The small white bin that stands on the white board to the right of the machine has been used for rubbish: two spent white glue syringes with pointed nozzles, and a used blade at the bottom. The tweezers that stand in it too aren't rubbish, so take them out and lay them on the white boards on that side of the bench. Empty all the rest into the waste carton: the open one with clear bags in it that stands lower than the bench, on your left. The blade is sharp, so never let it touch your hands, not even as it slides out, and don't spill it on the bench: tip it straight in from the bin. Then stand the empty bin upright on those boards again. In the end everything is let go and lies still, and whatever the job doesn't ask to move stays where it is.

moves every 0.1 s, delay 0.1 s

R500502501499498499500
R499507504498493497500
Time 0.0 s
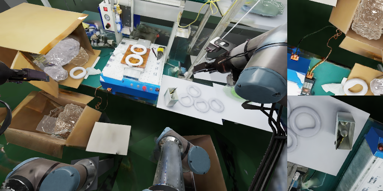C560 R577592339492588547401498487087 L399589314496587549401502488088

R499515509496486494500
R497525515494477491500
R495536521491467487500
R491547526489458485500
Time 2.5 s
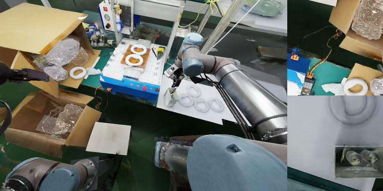C560 R559642359501600500506500400087 L399589314496587549401502488088

R519513499501500487490
R517511499501500488460
R518511499501500488465
R518511499501500487479
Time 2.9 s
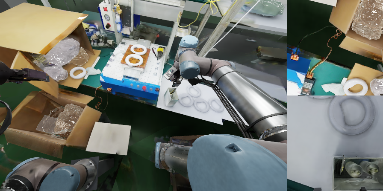C560 R563645359511599501506500400047 L399589314496587549401502488088

R519511499501500487482
R519512499501500487486
R518511499501500487495
R515511499500500490500
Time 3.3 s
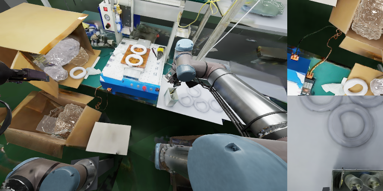C560 R568648358522598501507500400030 L399589314496587549401502488088

R513511500500500492500
R510511500500501494500
R509511500500501496500
R508510500500501496500
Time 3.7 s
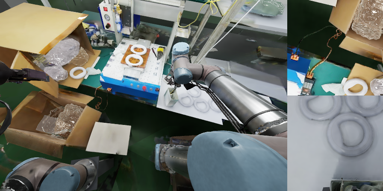C560 R571651358528596501506500400029 L399589314496587549401502488088

R507510500500500497500
R506509500
R505508500500500498500
R505507500
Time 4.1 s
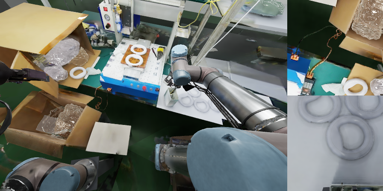C560 R572653358530595501506500400029 L399589314496587549401502488088

R505506500500500498500
R505505500
R504505500
R504504500501500498500
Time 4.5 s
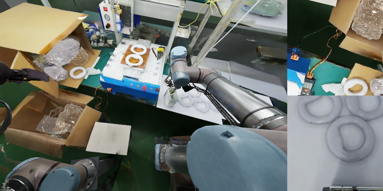C560 R573655358531595502507499400029 L399589314496587549401502488088

R504504500
R504504500
R503503500
R503503500
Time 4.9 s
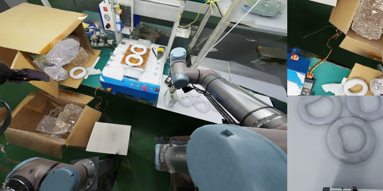C560 R573656358532595502507500400029 L399589314496587549401502488088

R503503500500501499500
R503503500
R504503500
R504503500500500498500
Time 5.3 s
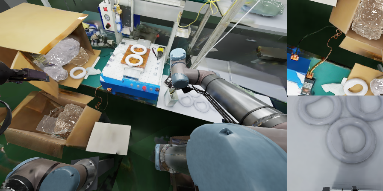C560 R574656358533595502506500400029 L399589314496587549401502488088

R504503500
R503503500
R502502499
R501502499
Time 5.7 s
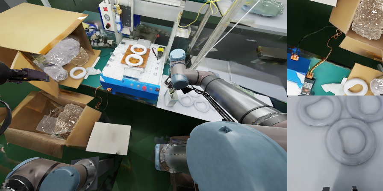C560 R574657358534594502506500400029 L399589314496587549401502488088

R501501500
hold
hold
hold
R501499500500501500470
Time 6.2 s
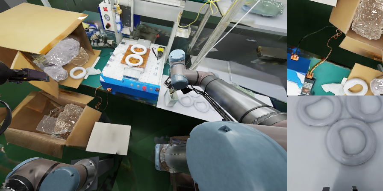C560 R575658358534594502507500400029 L399589314496587549401502488088

R501499500500501500470
R501499500500501500470
hold
R501499500500500500479
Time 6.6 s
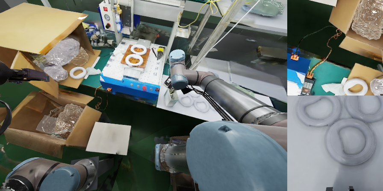C560 R575658358534594502506500400009 L399589314496587549401502488088

R501499500500500500491
R500493500500500500491
R500487500500500500491
R500481500
R500477500
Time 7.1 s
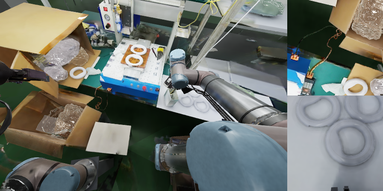C560 R575657358534594502506499400009 L399589314496587549401502488088

R500475500
R500474500
R500474500
R500475500
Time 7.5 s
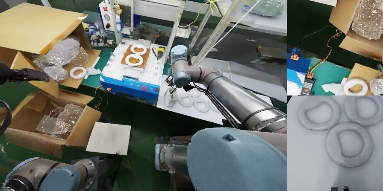C560 R575651358534594502506499400009 L399589314496587549401502488088

R500475500
R500475500
R500474500
R500474500
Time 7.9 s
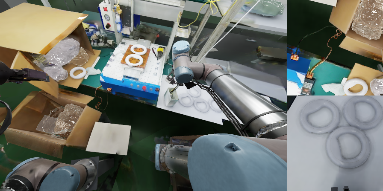C560 R575645358534594502506499400009 L399589314496587549401502488088

R500474500
R500473500
R500473500
R500474500
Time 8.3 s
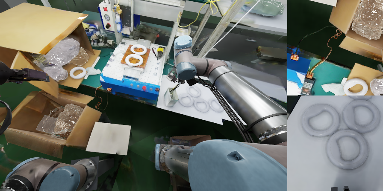C560 R575639358534594502506499400009 L399589314496587549401502488088

R500475502
R500475504
R500475506
R500475508
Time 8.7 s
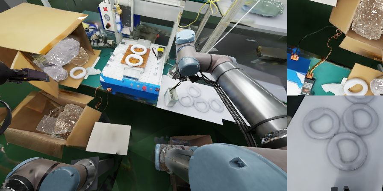C560 R575634359534594502506499400009 L399589314496587549401502488088

R500475508
R501476509
R501476509
R501478508
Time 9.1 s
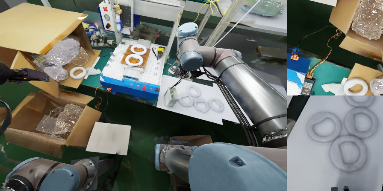C560 R575627361534594502506500400009 L399589314496587549401502488088

R501479510
R501480511
R501480513
R501480514
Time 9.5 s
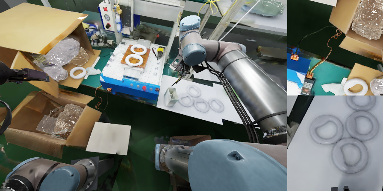C560 R575622363534594502506500400009 L399589314496587549401502488088

R501480515
R501480515
R501480516
R501481515
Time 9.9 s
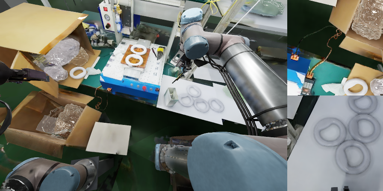C560 R575618366534594502506500400009 L399589314496587549401502488088

R500486512
R500490508
R500494504
R500497502
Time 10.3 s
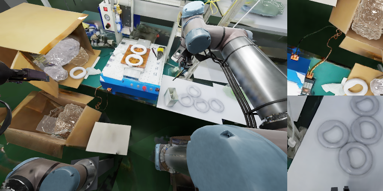C560 R576614369534594502506500400009 L399589314496587549401502488088

hold
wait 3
R500505501499500501491
R503520504496500505491
R506541508492500512491
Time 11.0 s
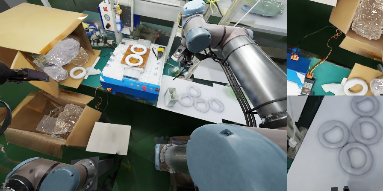C560 R576614370533594501506499400009 L399589314496587549401502488088

R511566512488500521491
R515589514485500530491
R518606516484501538491
R521615517486503546491
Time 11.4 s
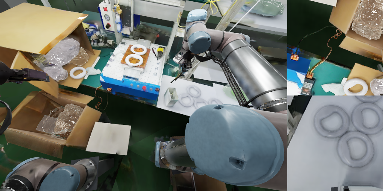C560 R578627372519598493507492401009 L399589314496587549401502488088

R523618518490505551491
R526614519495508554491
R530605520501511555491
R533593520506514553491
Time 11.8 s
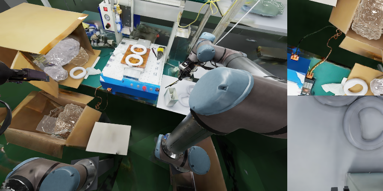C560 R584659377474595483508485402009 L399589314496587549401502488088

R535579520510516549491
R536564519512517542491
R533549517512516534491
R527535513510513524491
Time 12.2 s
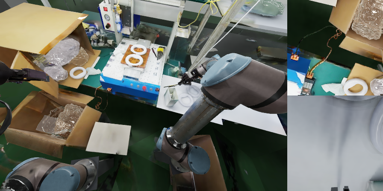C560 R592677382437578496500494400009 L399589314496587549401502488088

R518522508507509515491
R511513504504506509491
R505507502502503505491
R502503500501502503491
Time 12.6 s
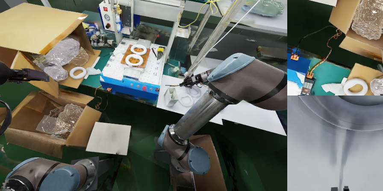C560 R597682384429570504493499400009 L399589314496587549401502488088

hold
hold
hold
hold
